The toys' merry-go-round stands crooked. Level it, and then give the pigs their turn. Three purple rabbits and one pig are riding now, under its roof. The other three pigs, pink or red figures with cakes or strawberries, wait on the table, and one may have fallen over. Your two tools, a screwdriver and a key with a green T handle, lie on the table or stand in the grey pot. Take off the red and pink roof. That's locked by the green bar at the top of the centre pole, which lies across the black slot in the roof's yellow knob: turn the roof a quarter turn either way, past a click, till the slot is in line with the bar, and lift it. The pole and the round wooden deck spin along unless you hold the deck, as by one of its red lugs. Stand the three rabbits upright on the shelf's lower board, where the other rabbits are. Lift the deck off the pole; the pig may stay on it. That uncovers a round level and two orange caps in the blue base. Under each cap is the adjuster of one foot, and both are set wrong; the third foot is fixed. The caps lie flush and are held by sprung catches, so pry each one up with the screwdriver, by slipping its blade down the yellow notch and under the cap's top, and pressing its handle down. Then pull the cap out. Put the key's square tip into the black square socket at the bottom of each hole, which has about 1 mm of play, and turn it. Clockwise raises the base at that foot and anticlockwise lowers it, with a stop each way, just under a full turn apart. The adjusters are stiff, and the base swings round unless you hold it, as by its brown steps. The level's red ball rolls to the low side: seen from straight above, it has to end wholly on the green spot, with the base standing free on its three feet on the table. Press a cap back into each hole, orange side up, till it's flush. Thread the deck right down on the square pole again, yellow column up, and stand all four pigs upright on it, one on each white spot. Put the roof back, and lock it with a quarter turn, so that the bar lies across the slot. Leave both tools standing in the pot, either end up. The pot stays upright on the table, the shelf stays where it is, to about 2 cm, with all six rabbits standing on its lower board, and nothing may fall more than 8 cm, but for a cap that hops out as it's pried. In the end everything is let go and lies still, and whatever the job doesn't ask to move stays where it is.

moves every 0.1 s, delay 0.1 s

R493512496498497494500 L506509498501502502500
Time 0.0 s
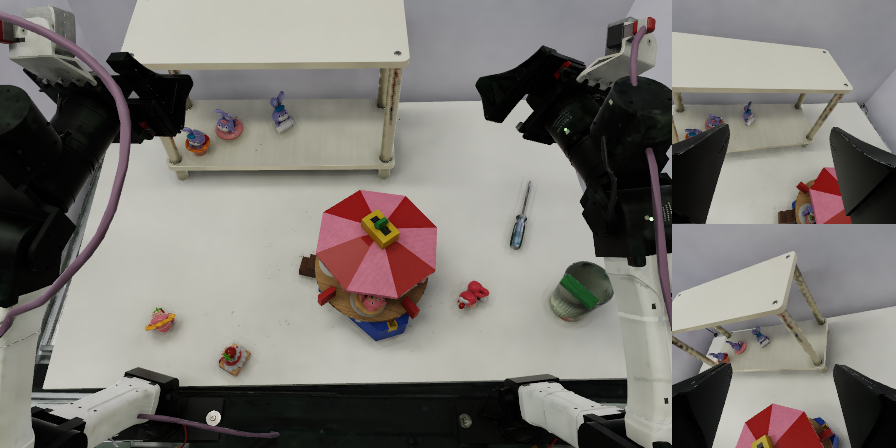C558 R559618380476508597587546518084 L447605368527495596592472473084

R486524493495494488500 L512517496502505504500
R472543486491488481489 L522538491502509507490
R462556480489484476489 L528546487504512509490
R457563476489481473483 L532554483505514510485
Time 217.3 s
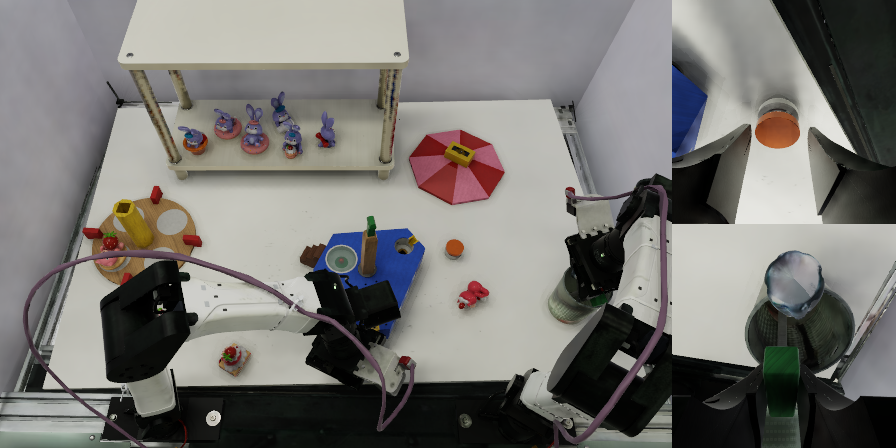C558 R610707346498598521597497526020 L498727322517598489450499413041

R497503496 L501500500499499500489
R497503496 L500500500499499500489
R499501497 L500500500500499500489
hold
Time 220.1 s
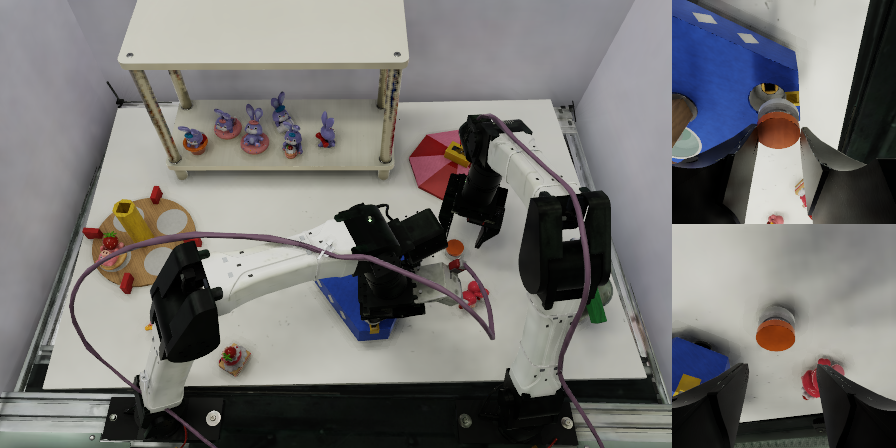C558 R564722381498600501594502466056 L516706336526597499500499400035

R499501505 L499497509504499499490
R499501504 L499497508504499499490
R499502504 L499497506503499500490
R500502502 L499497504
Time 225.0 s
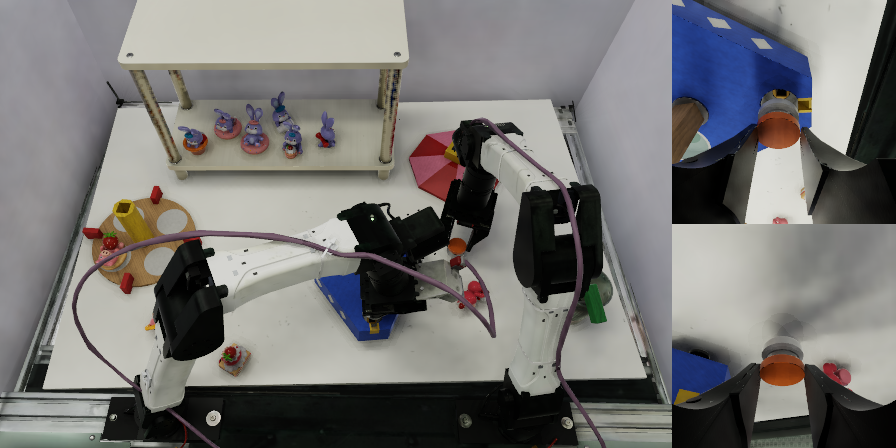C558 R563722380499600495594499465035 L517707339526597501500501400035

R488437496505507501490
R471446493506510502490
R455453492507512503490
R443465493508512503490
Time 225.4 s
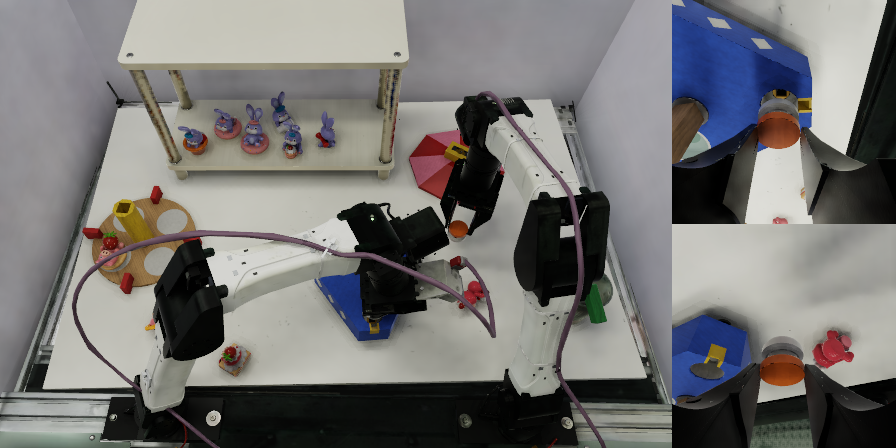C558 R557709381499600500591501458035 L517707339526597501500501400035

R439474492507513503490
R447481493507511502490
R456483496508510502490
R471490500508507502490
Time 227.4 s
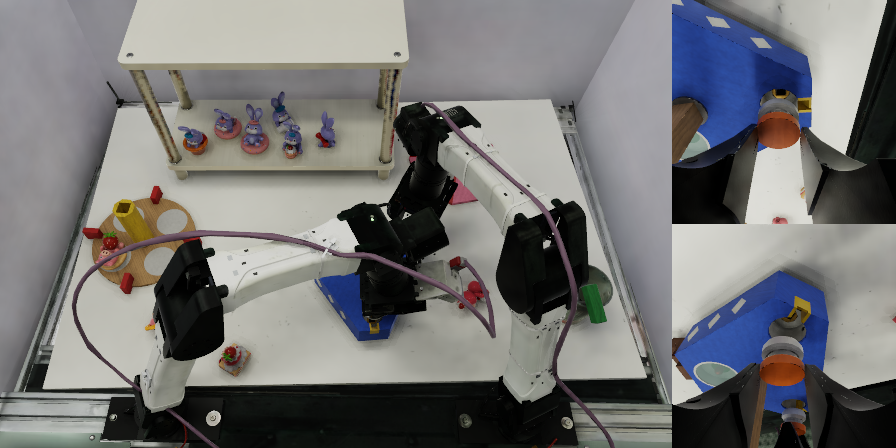C558 R535708377497600508586507449036 L517707339526597501500501400035

R501503500
R501503500
R500503500
R501503500
R501503500
R501503500
R500502500
R500502500
R500502500
R500502500
R500502500
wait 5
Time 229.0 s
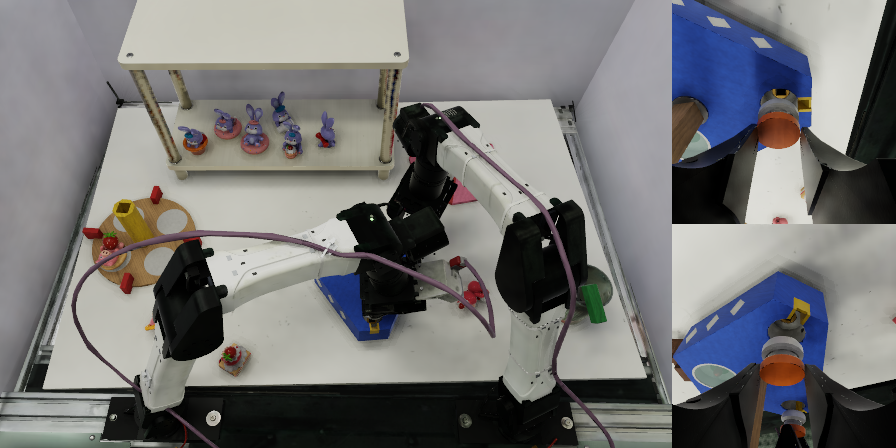C558 R535708377497600507586506449036 L517708339525597501500501400035

hold
L500503500500500501490
L500506500500499502490
L500507500
L500510500499500503490
L500513500499500504490
L500514500499500504490
L500517500498499505490
L500520500498499506490
L500521500498500506490
L500524500498500507490
L501524500497500507490
L501523500498499506490
L501523500498500506490
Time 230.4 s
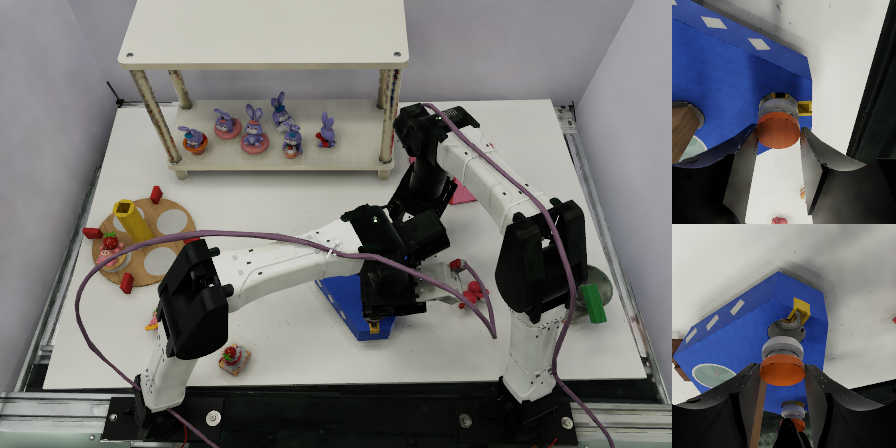C558 R535708377497600507586506449036 L517710339523597500500500400035

L501522500498500506490
L501520501498500506490
L501520500498500505490
L501517500498500505490
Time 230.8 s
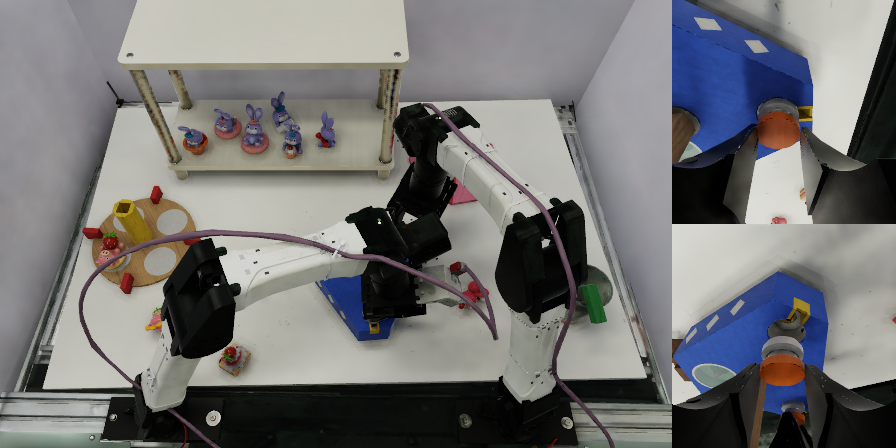C558 R535708377497600507586506449036 L517713339521598499500499400035

L501513500499500504490
L501513500499500504490
L501513500499499504490
L501512500499500503490
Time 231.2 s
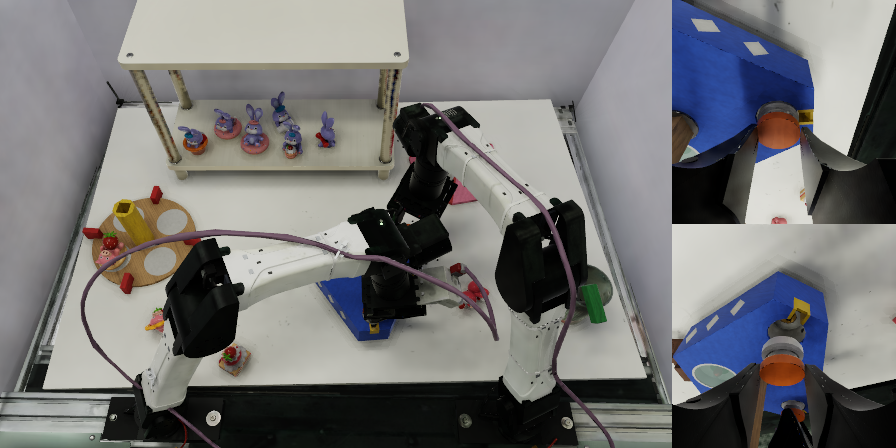C558 R535708377497600507586506449036 L517714339519598499500499400035

L501507500
L501503500
L501503500
L500503500
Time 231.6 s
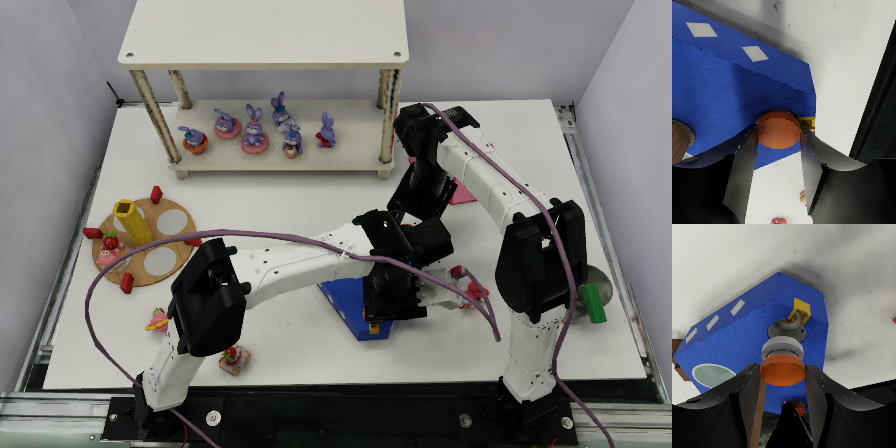C558 R535708377497600507586506449036 L517715339518598498500498400035

L500503500
L500503500
L500503500
L500503500
R500503499499500500490 L500503500500500501515
R500507499498500499490 L500502500500500501515
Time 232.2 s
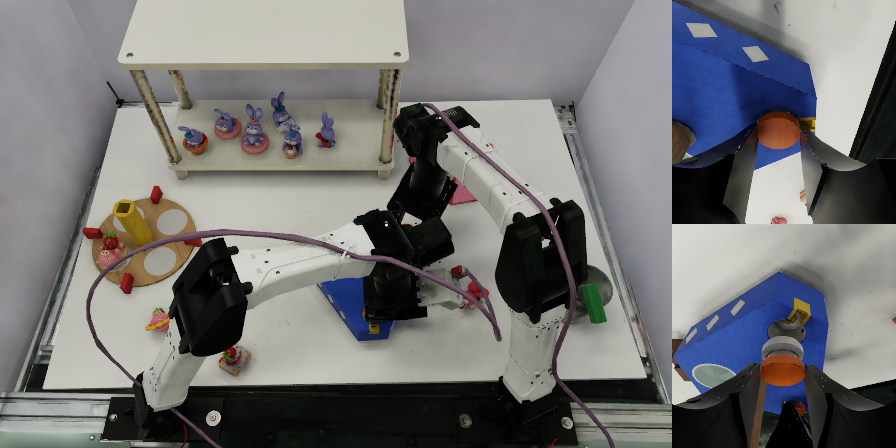C558 R535708377497600507586506449036 L517715339518598498500498400036

R500509498497500499490 L500490500501499497513
R499511498496500498490 L500475501503499493500
R500509498497500499490 L500469501503499492500
R499506498 L499464500504500491500
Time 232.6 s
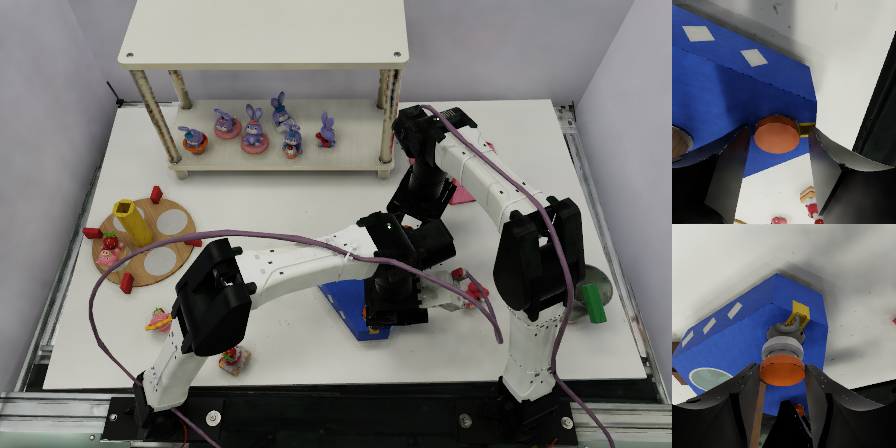C558 R536711377498600505586504449036 L517716339517599499500499400049

R499502499 L499465500504500491500
L499468500503500492500
L499473500502500493500
L498478499502500494500
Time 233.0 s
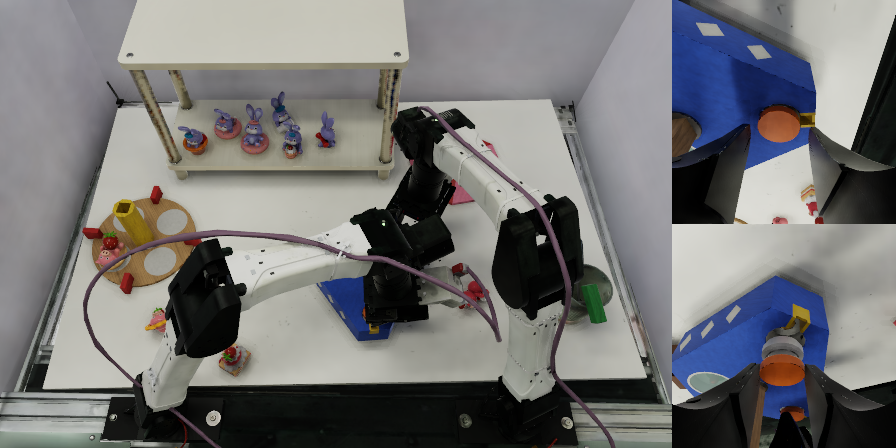C558 R536711377498600505586504449036 L518713339520598501500500400049

L498479499502499495467
L498479499502499495467
L499480500501499495476
L499484500501500496500
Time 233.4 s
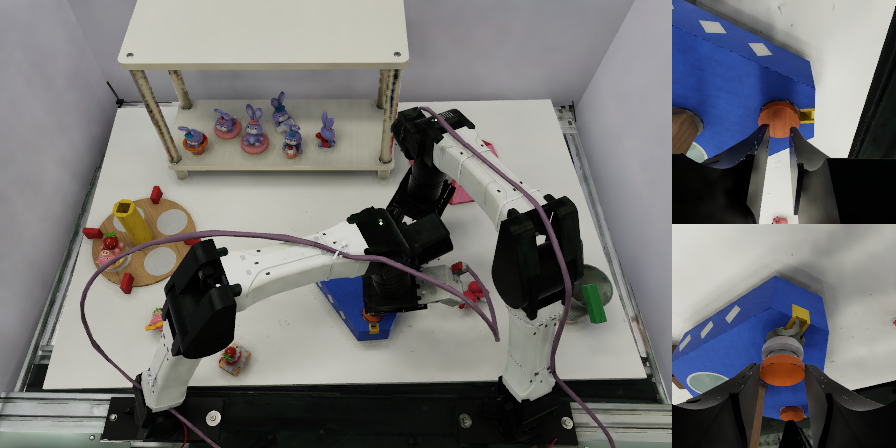C558 R536711377498600505586504449036 L517710339523597502500502400017

L499492500
hold
L499504500
L499512500498500503500
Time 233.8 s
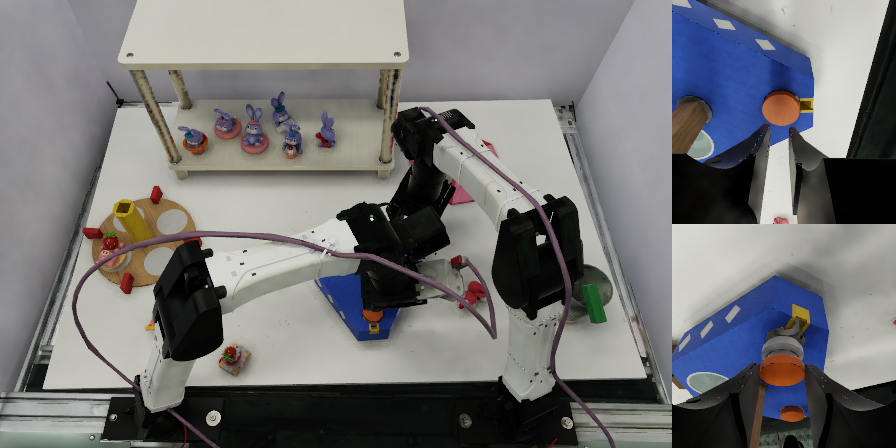C558 R535711377498600505586504449036 L517707339526597503501503400017

L500519499497500505500
L500525499496500506500
L500530498496500508500
L500534499495500509500
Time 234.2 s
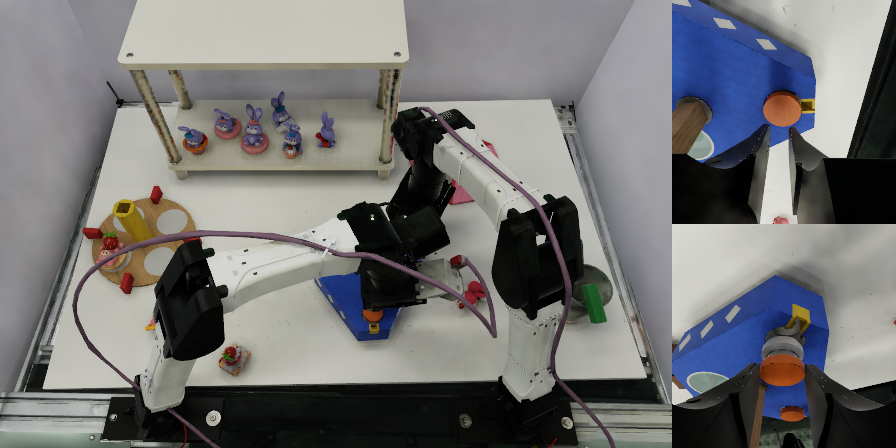C558 R535711377498600505586504449036 L517709340524597502501502400017

L500533499495500508500
L501529499496500507500
L501525499496500506500
L502519499497500505500
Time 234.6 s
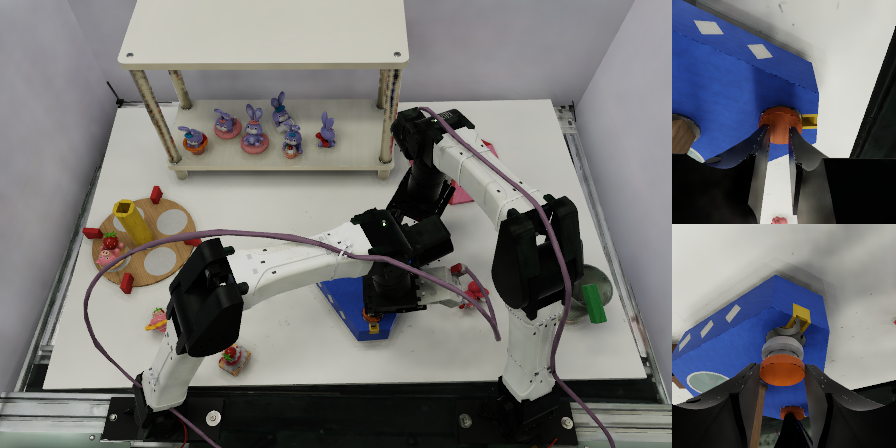C558 R535711377498600505586504449036 L517714340519598500501500400016

L502517499497500504500
L502515499498500503500
L502512499498500503500
L502500499500500500500
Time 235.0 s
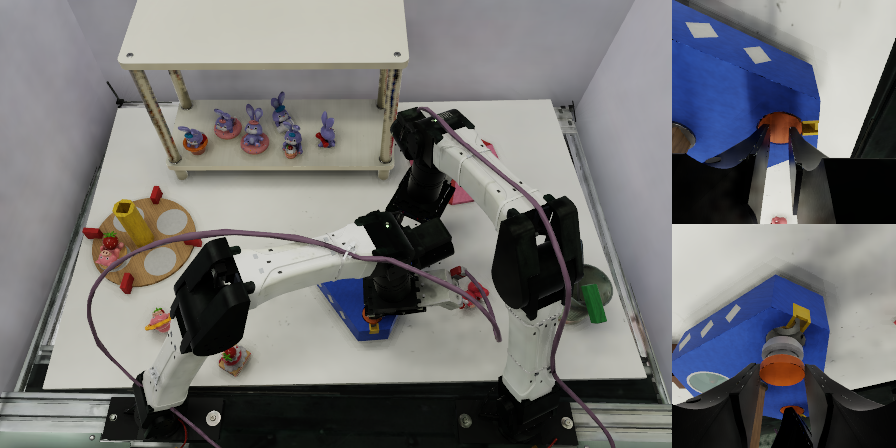C558 R535711377498600505586504449036 L517716340517599499501499400016

L502490499501500497500
L501480499502500495500
L501471498503500493500
L501467498503500492500
L500467498503500492500
L500477498502500494500
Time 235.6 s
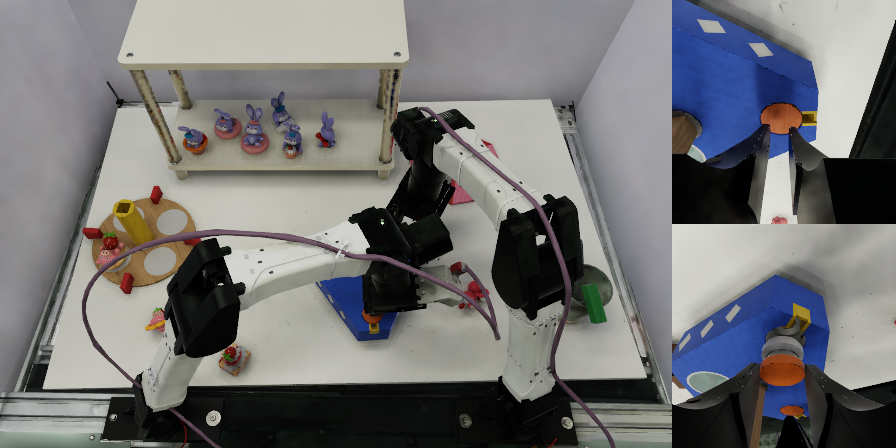C558 R535711377498600505586504449036 L517711340522597501501501400016

L500486498501500497500
L500492498
L500493498
L500493498
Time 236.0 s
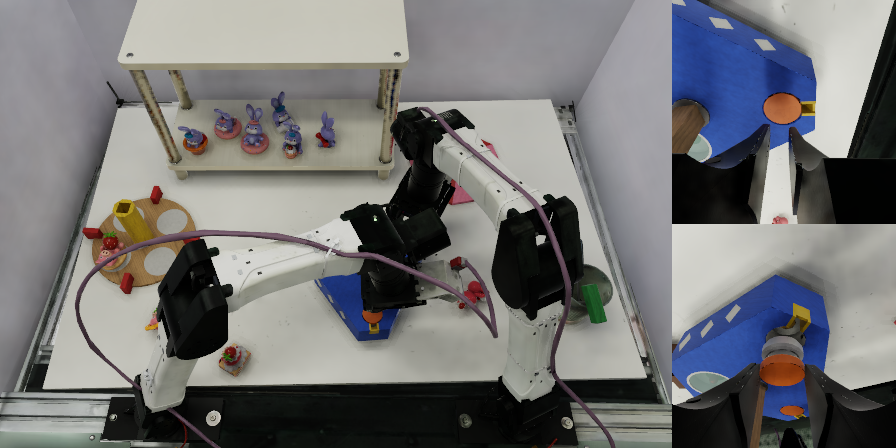C558 R535711377498600505586504449036 L517709340524597502501502400016

L500493498
L500493498
L501493499
L501494499
L502495499
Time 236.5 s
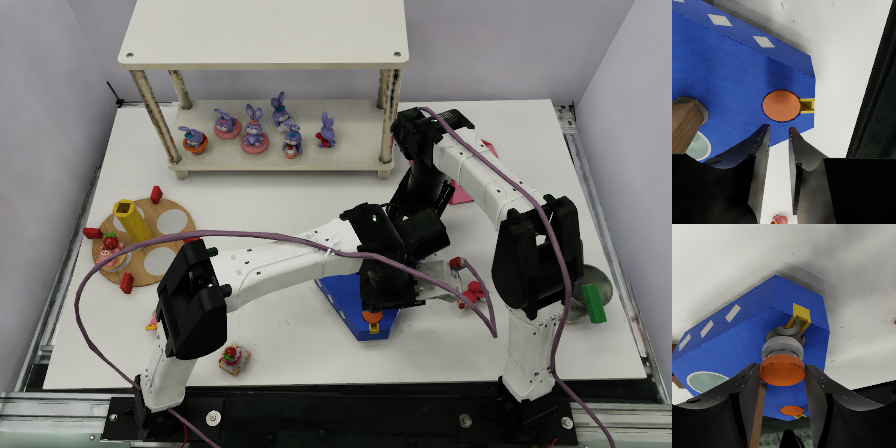C558 R535711377498600505586504449036 L517708339524597502501502400016

L502497499
L502498500
L501500500
L501500500
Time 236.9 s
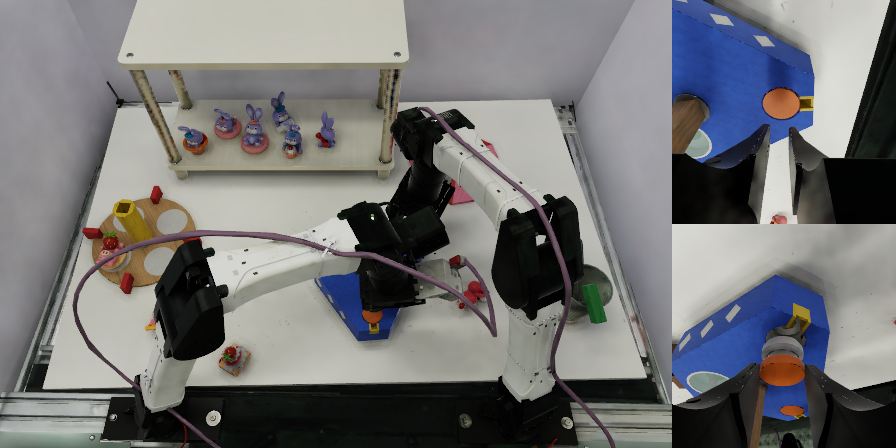C558 R535711377498600505586504449036 L517707339525597502501502400016

hold
hold
R500500499
R500500498499499499490
R500500498
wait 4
R501503499
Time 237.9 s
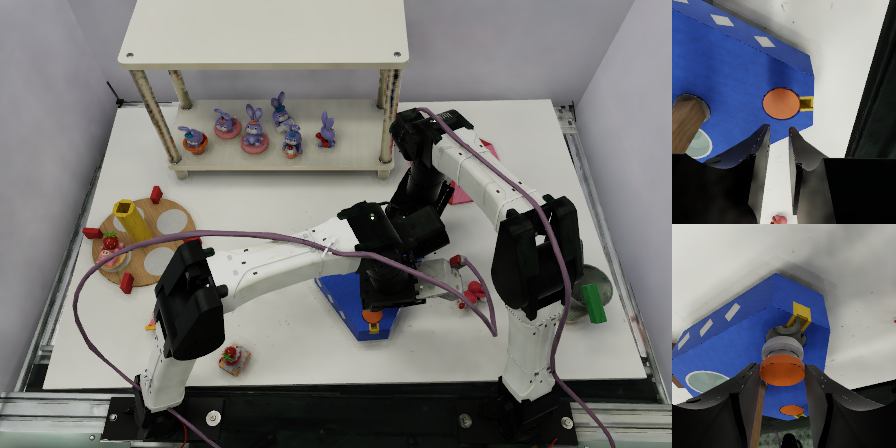C558 R535711376498600504586503450036 L517707339525597502501502400016

R501506500498500499490
R501508500
R501511500497500498490
R501512500497500498490
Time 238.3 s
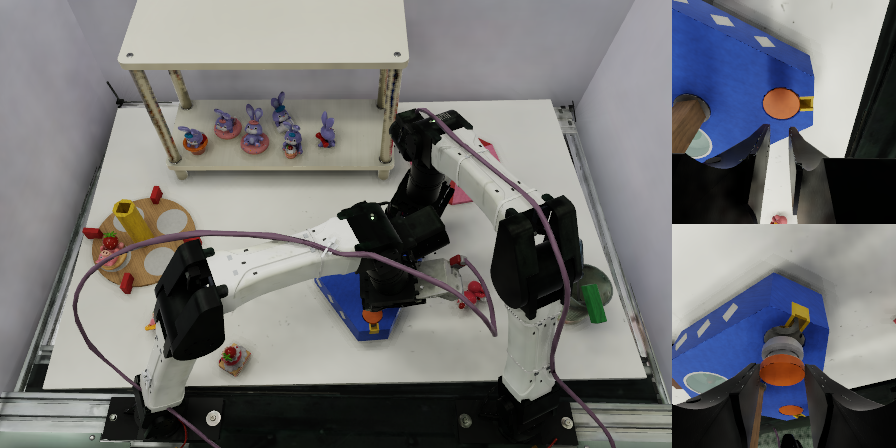C558 R535712376499600503586502450036 L517707339525597502501502400016

R501513500496500498490
R501512500497500498490
R501512501497500498490
R500511501497500499490
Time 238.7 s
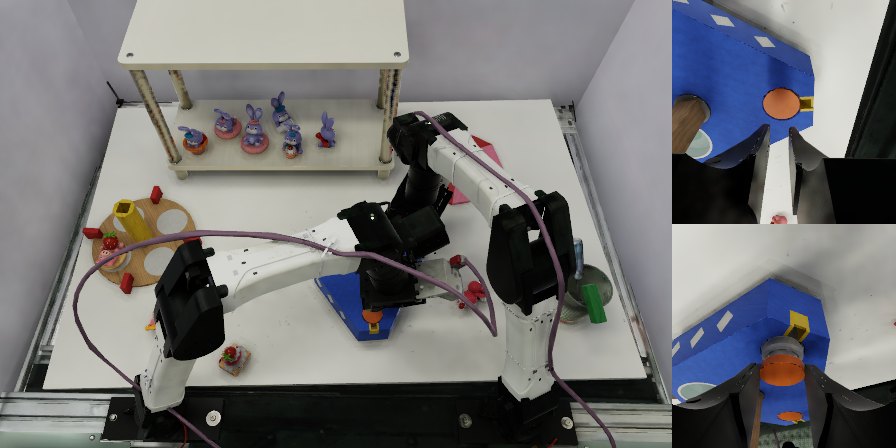C558 R535715376500600500586500450036 L517707339525597502501502400016

R500512501496500499490
R500512501497500499490
R500509501
R500506501
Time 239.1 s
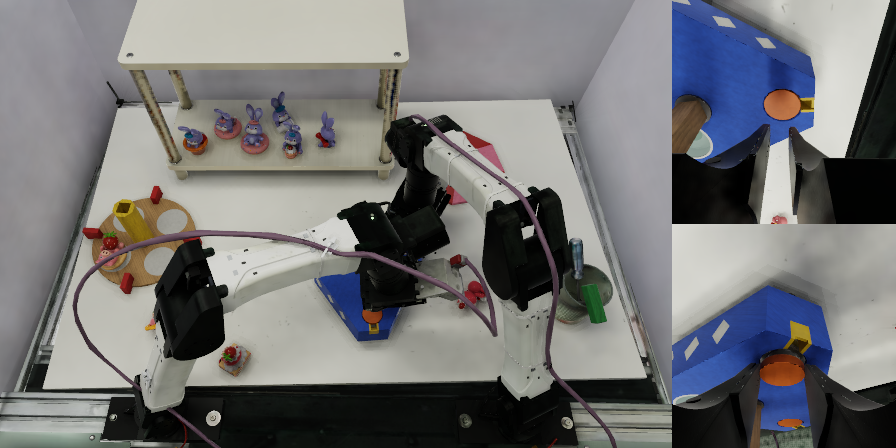C558 R535718376501600497586497450036 L517707339525597502501502400016

R500505501
R500505501
R500505501
R500505501
R500505501
R500505501
R500503501
hold
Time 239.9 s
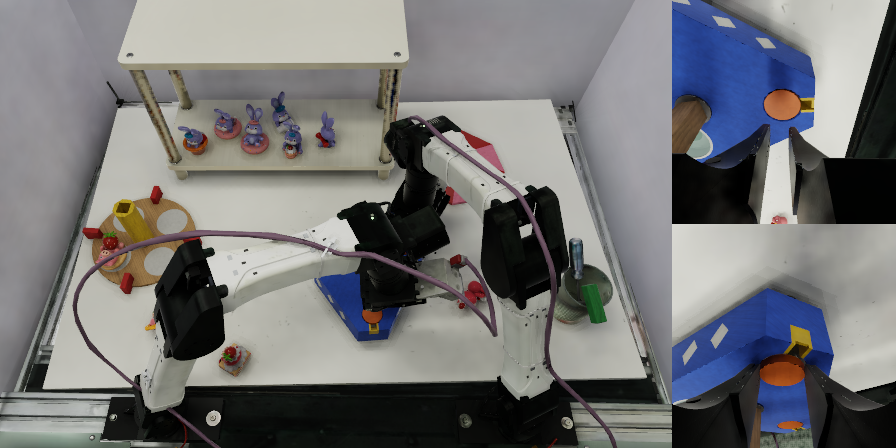C558 R535719376502600496586497450036 L517707339525597502501502400016

R500500500
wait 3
R500500500500500500516
R500500500500500500516
R500500500500500500514
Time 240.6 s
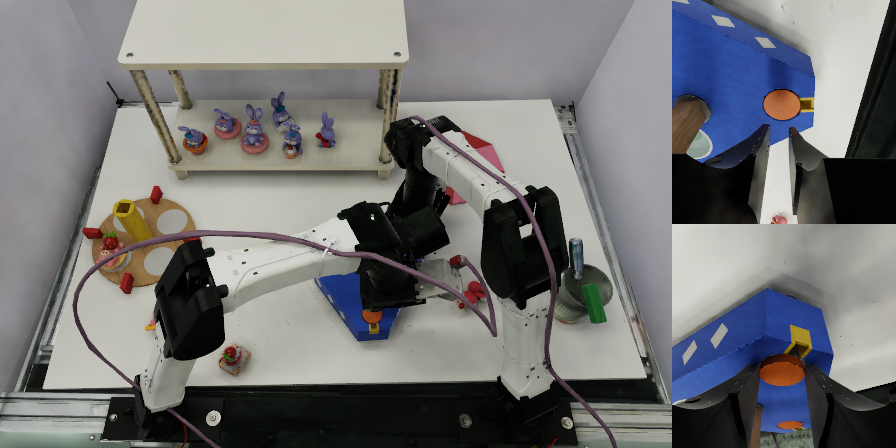C558 R536719376502600496586496450048 L517707339525597502501502400016

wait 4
R499489501504500502500
R500478501507500503500
R500473501509500504500
R500467501510500505500
R500468499509500504500
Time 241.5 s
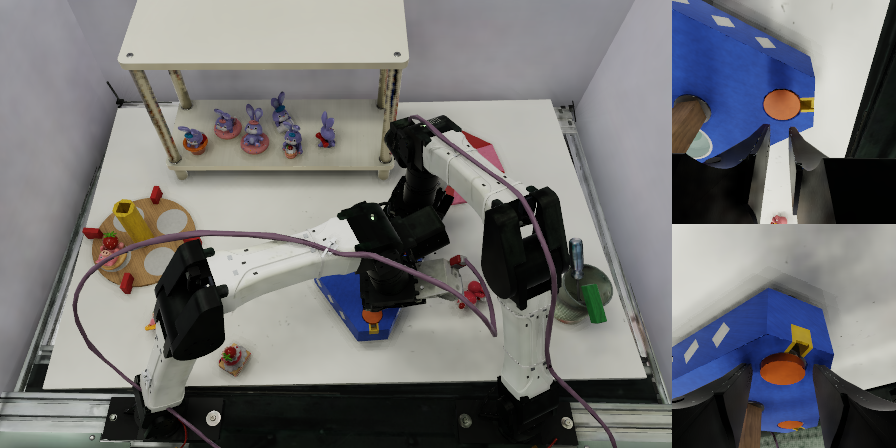C558 R535717377501600499586499450050 L517707339525597502501502400016

R501473499507500503500
R501480498505500502500
R501484498504500502500
R501484498504500502466
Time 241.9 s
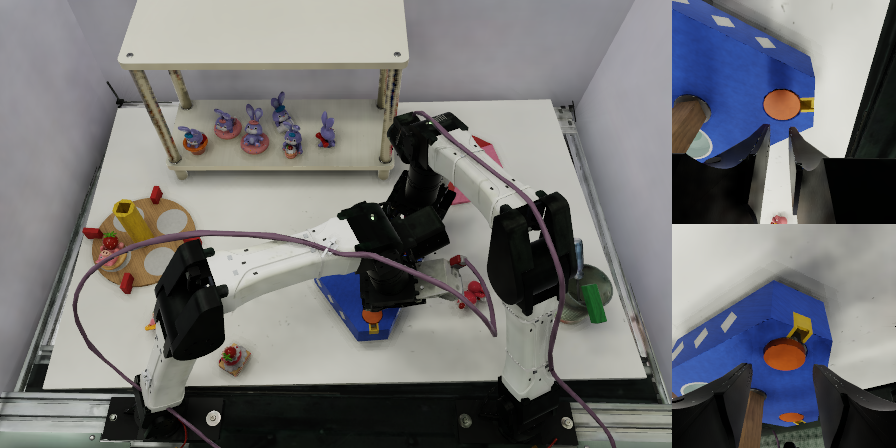C558 R535715377500600502586501450050 L517707339525597502501502400016

R501484498504500502466
R501485498503500502475
R501489498
R501495498
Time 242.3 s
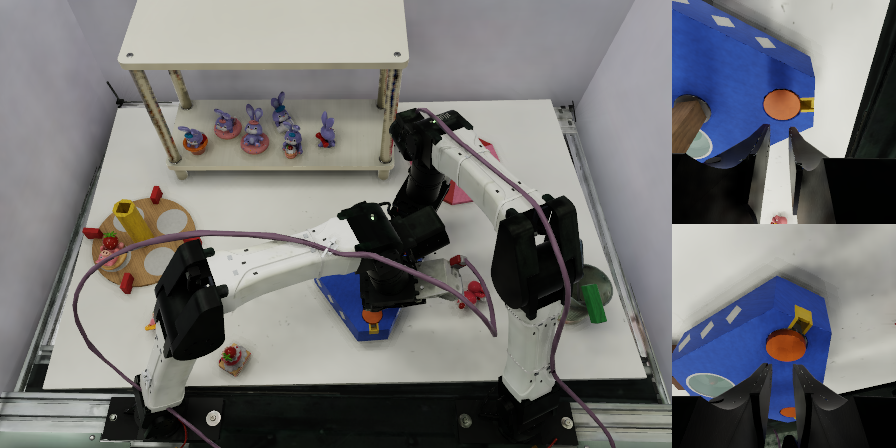C558 R535710377498600506586505450017 L517707339525597502501502400016

R501501498
R502503498
R502510498496500498500
R501518499494500497500
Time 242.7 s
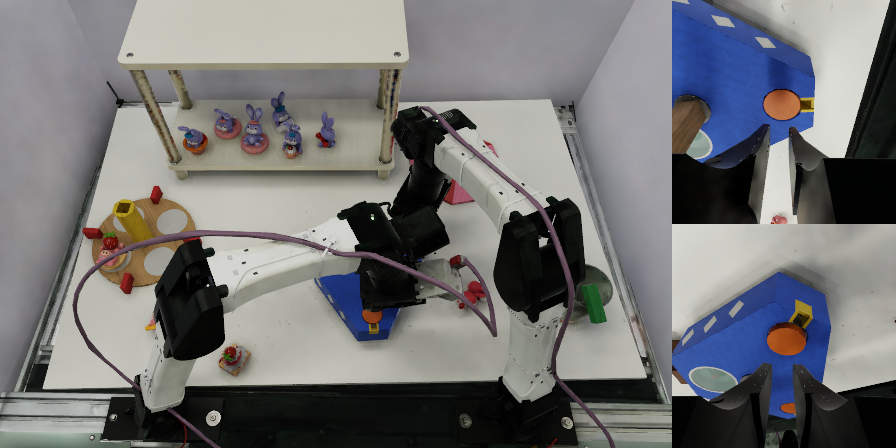C558 R535710377497600506586505450017 L517707339525597502501502400016

R501523499493500496500
R501528500492501496500
R501530500492500496500
R501528500492500496500
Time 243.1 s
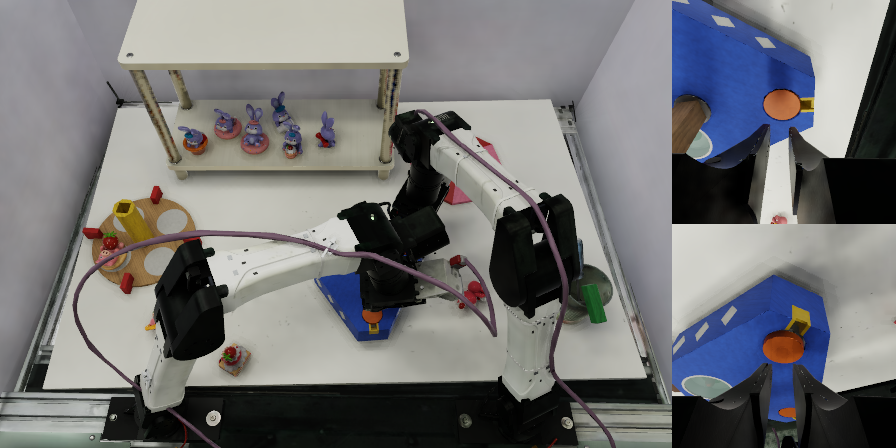C558 R535714376500600501586501450017 L517707339525597502501502400016

R501526501493500496500
R501525501493500496500
R500519501495500497500
R500513502497500498500
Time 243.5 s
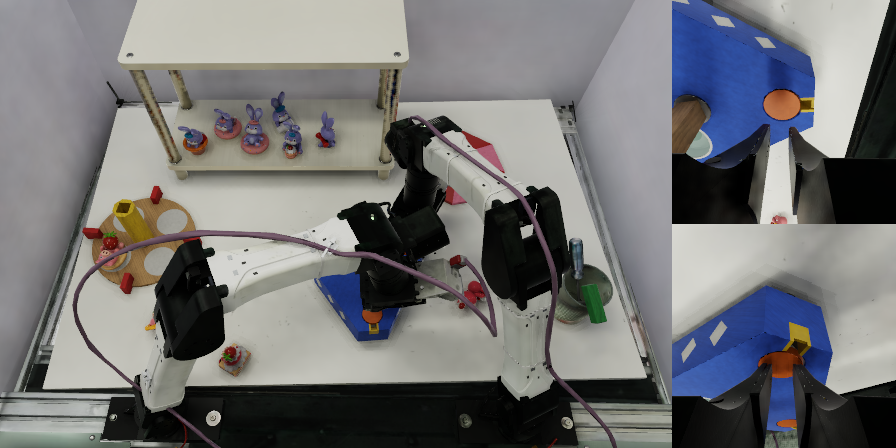C558 R535719376502600495586496450017 L517707339525597502501502400016

R500511502
R500511502
R500501502501500500500
R500491502504500501500
R500481502506500502500
R500472502509500503500
R500470502510500504500
R500471502509500504500
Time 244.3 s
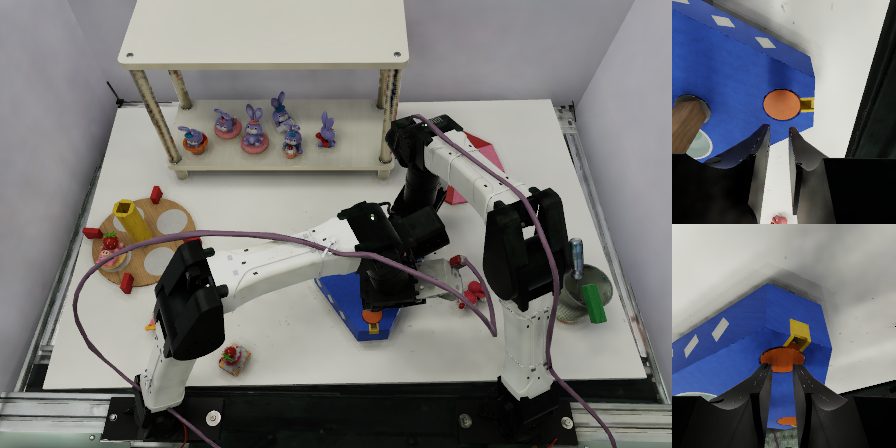C558 R535715376500600500586500450017 L517707339525597502501502400016

R501481501506500502500
R501491501503500501500
R501496500
R501496500
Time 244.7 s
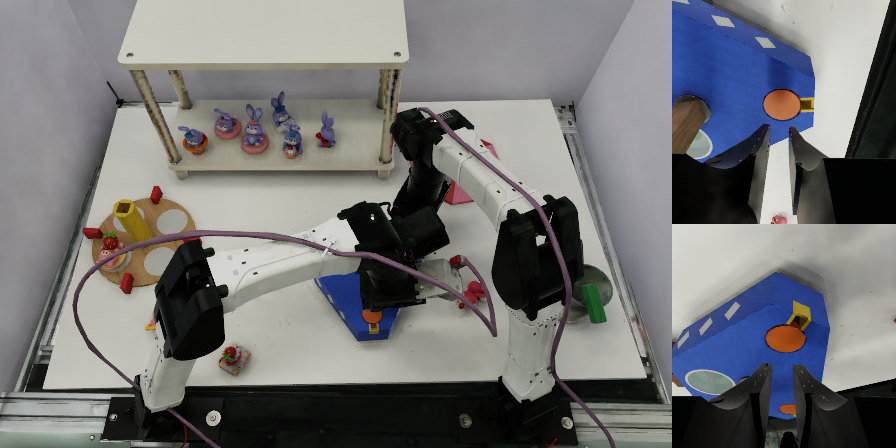C558 R535711376498600504586504450017 L517707339525597502501502400016

R501496500
R501496500
R501496500
R501496500
R501497500
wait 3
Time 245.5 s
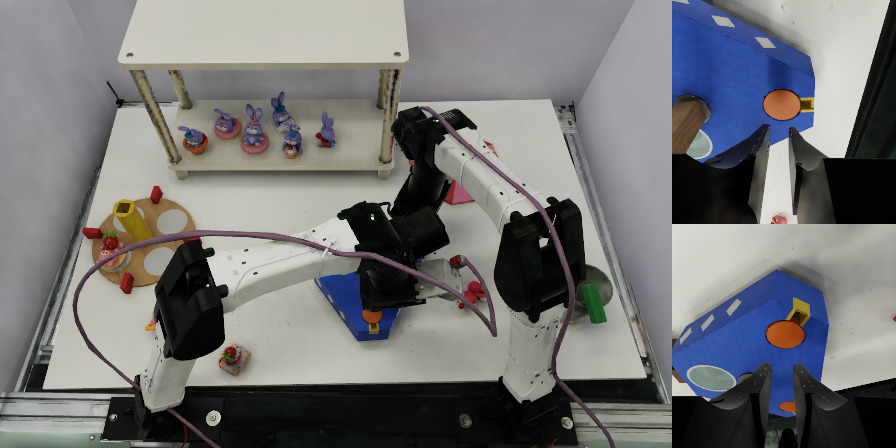C558 R535710376497600505586505450017 L517707339525597502501502400016

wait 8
R512498505506498497500 L492497501505492496500
R524495510511496494500 L484495503511483493500
R543487510517494490500 L465492505515474491510
R556477512522493488500 L457485510520468488510
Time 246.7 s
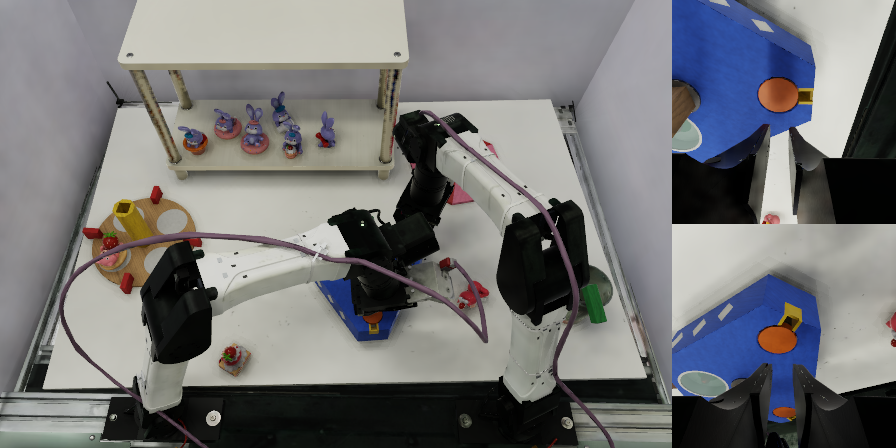C558 R540710376501600509588503452017 L509708338525596509511506401019

R559473510523494487500 L446487518522464487515
R556473509522495487500 L438491525523460487509
R545479507518495488500 L433496536523457487515
R537485505515496489500 L430498545523455487509
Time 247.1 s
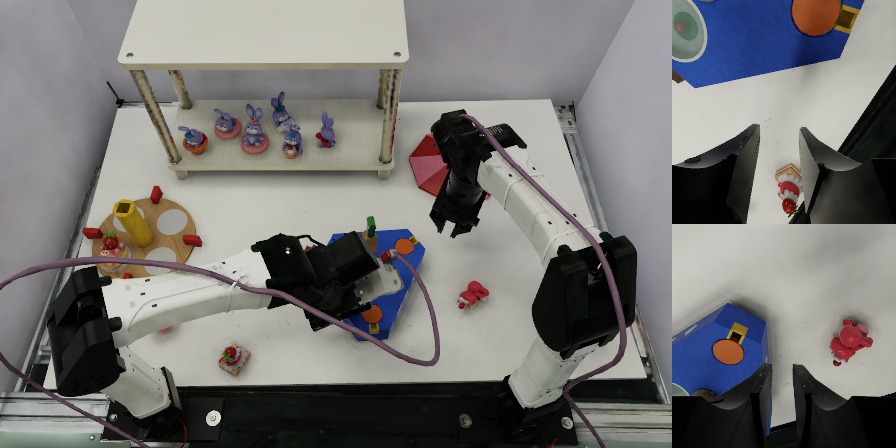C558 R557702375511595529589504455017 L488706338528590534542520411036

R527491504510497492500 L430498552523454487515
R520493503508498494500 L432498553523454487509
R512495505506499496500 L433497554523455487515
R507497506504499497500 L433497554523455487509
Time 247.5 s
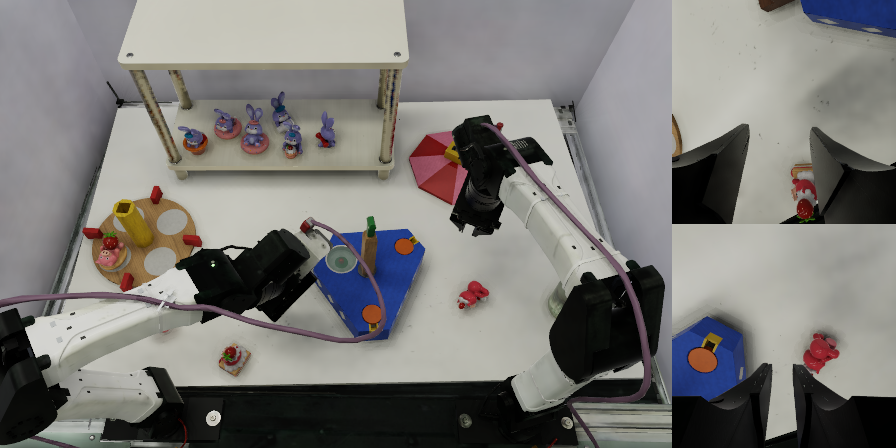C558 R563699374516592536590502457017 L466707350517578560577527442053

R504498507503499498500 L432496553524455488512
R503499507502499498500 L431494552524455488507
R503499507 L430492549525455488505
R502499506 L428490548525455488500
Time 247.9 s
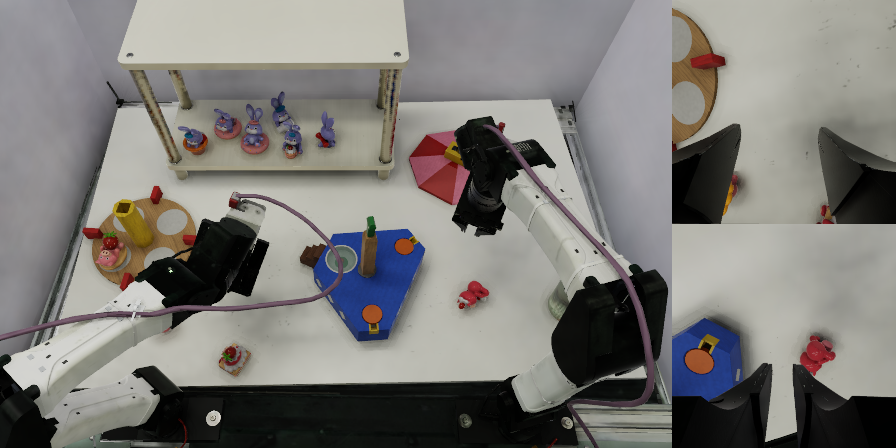C558 R564699374516592537590501457017 L444709362495565576596524486065

R502499506 L426489543526456488500
R501499505 L425489540526456489500
R501499504 L429491534523460490500
R500500503 L434494530521463492500
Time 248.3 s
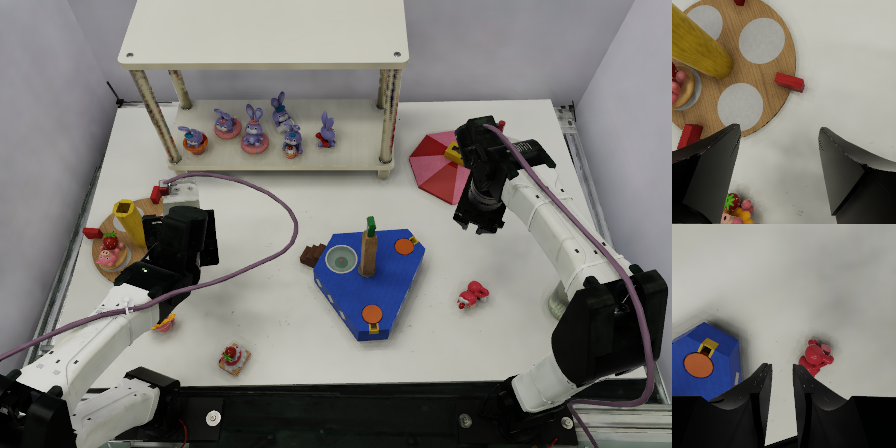C558 R564699375517591538591501458017 L422709372467552579594512532065

R499500502 L444497524517469494500
R499500502 L452500519514473495500
L464501514510480497500
L471502510506484498500
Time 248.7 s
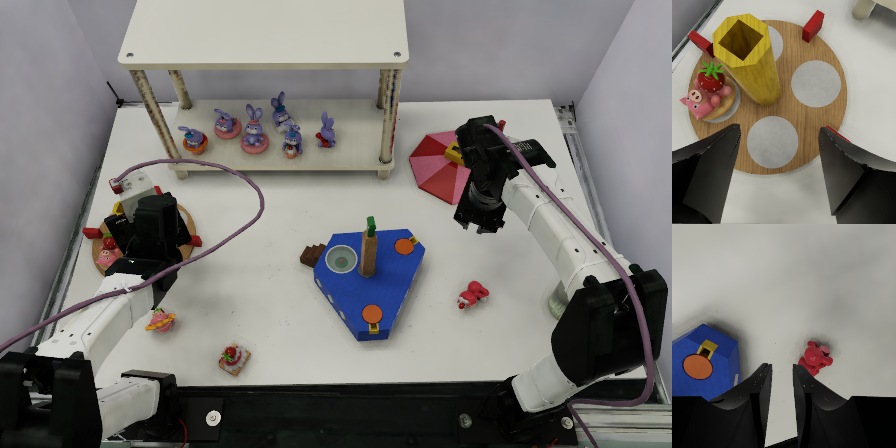C558 R565699376517591538591500458017 L408710377450546573583502556065

L481500508504489500500
L487498506503492500500
L491496507504494501500
L492495507504494501500
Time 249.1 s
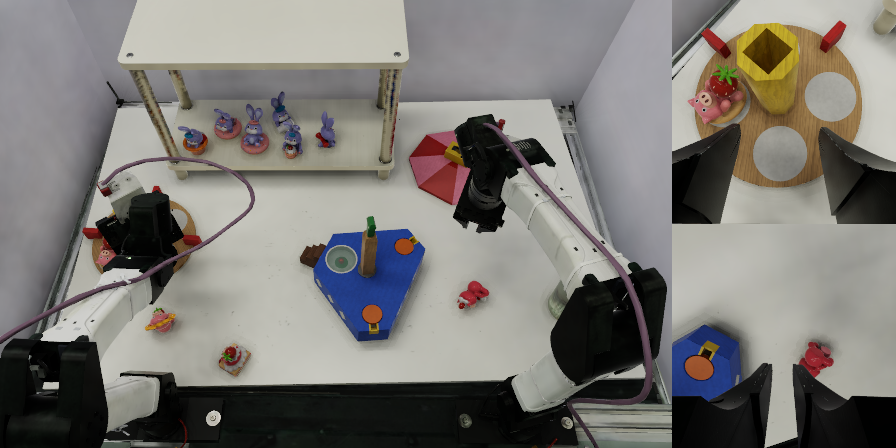C558 R564699376517591538591501458017 L406711377447547571580501560065

L492495507504495501500
L492496506503495501500
L493496505503496501500
L495495504502497501500
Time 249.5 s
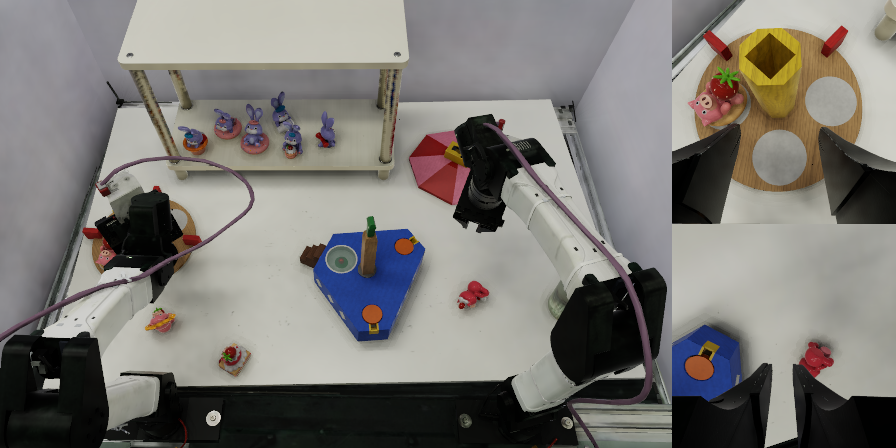C558 R564699376517591538591501458017 L405712378445545570578500562065

L497494504502498501500
L499494503
L500496502
hold
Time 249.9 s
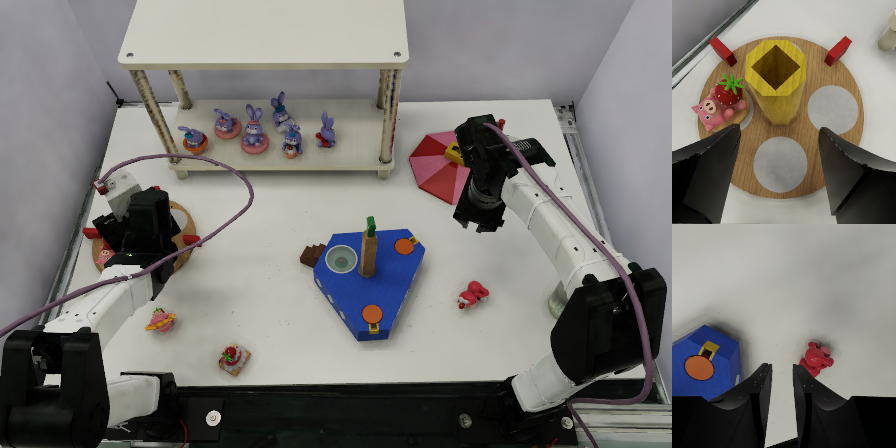C558 R564699376517591538591501458017 L404710379443543570577500564065

hold
hold
L494501512503502500500
L488502523506503501500
L482507528505502501500
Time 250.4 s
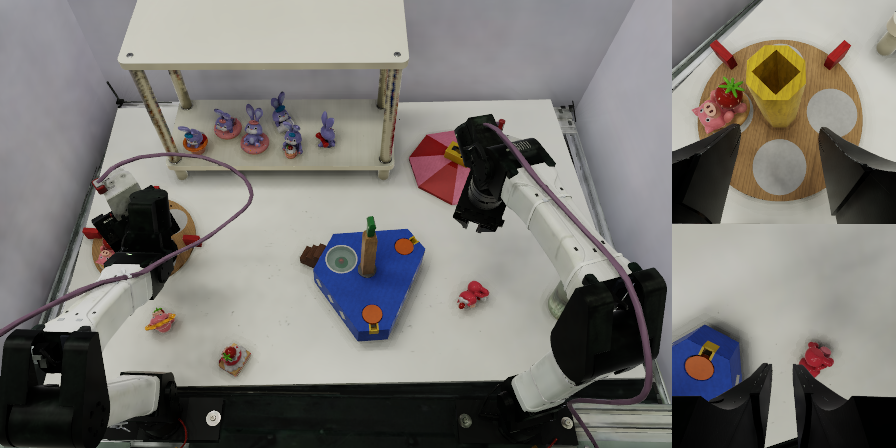C558 R564699376517591538591501458017 L402711381442542569576498565065

L483511528502503501500
L487509523501504500500
L490507518500504500500
L495503512500504500500
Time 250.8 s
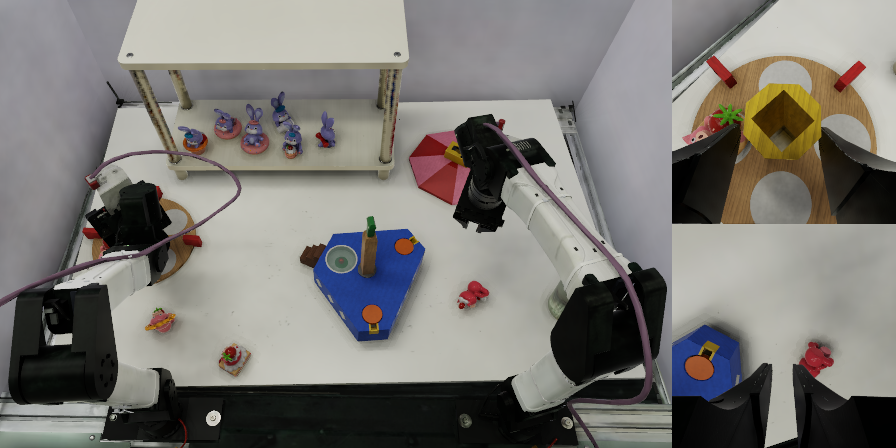C558 R564699376517591538591501458017 L395715387440543568575498567065

L500501508500504500500
L503500506500504500500
L503500504500504500500
L503501503500504500500
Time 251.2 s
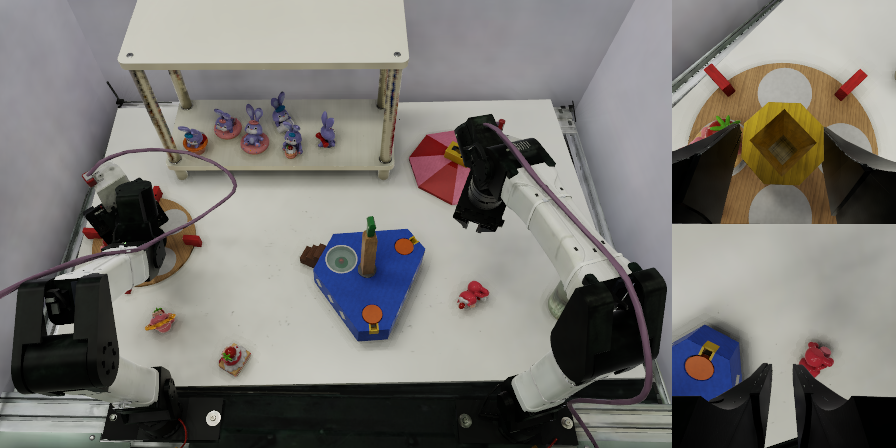C558 R564699376517591538591501458017 L395716388441542568575498566065

L503501503499504500500
L503501502499503500460
L502502501499502500460
L501501500499501500466
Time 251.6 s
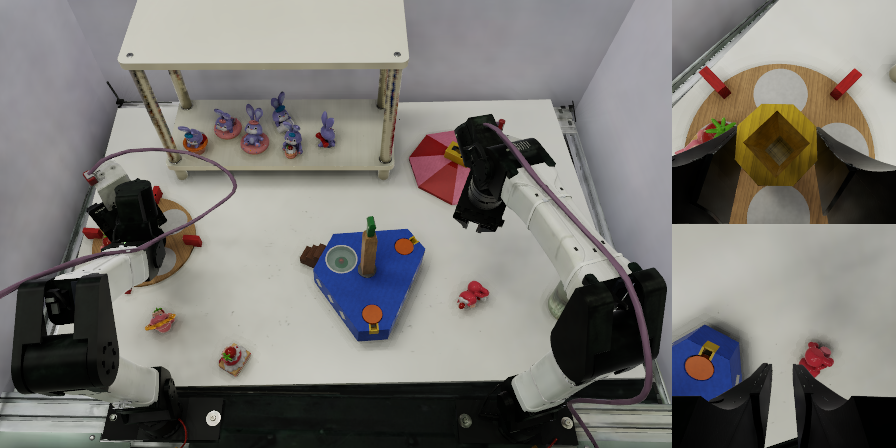C558 R564699376517591538591501458017 L395716389442542570577498564047

L500501500500500500480
L500501500500500500480
L500501500500500500480
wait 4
R508500492500503501500 L501494495496501500490
R516499484499505501500 L502488491493501499490
R527499474499509500500 L509477489492505499490
